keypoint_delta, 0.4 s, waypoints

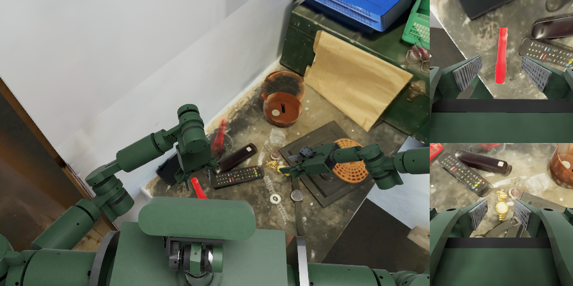R 257 1078 590, -46 82 34, 59 0 81, 53. L -55 1051 506, 4 100 -9, 89 0 45, 73. Camera 1145, 0 85 53, 100 0 0

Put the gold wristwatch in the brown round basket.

R494545505497501496502501503 L500500500504500502496500498
